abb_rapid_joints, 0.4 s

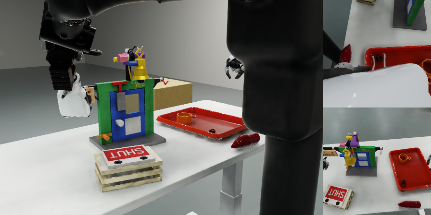R joints 17 -73 52 112 -73 13 -12, 350 -262 216, -1 65 -76, 100 1 0, 23, tips -29 106 192, -37 160 215, -42 112 160, -63 117 152, -84 123 145. L joints -55 52 -11 -72 -67 23 19, 510 316 196, 96 -29 0, 0 1 -100, 66, tips 21 105 188, 21 203 194, 32 129 148, 54 134 141, 75 138 136. Camera -334 658 391, 74 -62 -25, -64 -77 0
T_ROB_R: MoveAbsJ [17.3,-73.3,52.2,111.7,-73.3,13.3,-12.4], vmax, fine, tool0;
T_ROB_R: g_MoveTo 23.0;
T_ROB_R: Set_thumb [-28.9,106.2,192.0];
T_ROB_R: Set_index [-37.1,160.5,214.8];
T_ROB_R: Set_middle [-42.2,112.4,160.4];
T_ROB_R: Set_ring [-63.0,117.2,152.1];
T_ROB_R: Set_little [-83.8,122.6,145.1];
T_ROB_L: MoveAbsJ [-55.1,51.8,-11.5,-72.1,-67.5,23.4,18.5], vmax, fine, tool0;
T_ROB_L: g_MoveTo 65.9;
T_ROB_L: Set_thumb [21.4,104.6,188.2];
T_ROB_L: Set_index [20.8,203.0,194.1];
T_ROB_L: Set_middle [32.2,129.2,147.6];
T_ROB_L: Set_ring [53.9,133.8,141.5];
T_ROB_L: Set_little [75.3,137.8,135.7];

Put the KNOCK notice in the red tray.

T_ROB_R: g_MoveTo 26.2;
T_ROB_R: Set_thumb [-29.0,106.4,192.0];
T_ROB_R: Set_index [-37.2,160.0,214.8];
T_ROB_L: MoveAbsJ [-55.7,50.4,-11.4,-70.2,-67.1,23.5,19.3], vmax, fine, tool0;
T_ROB_L: g_MoveTo 67.1;
T_ROB_L: Set_thumb [21.4,104.8,188.2];
T_ROB_L: Set_index [20.9,202.6,194.2];
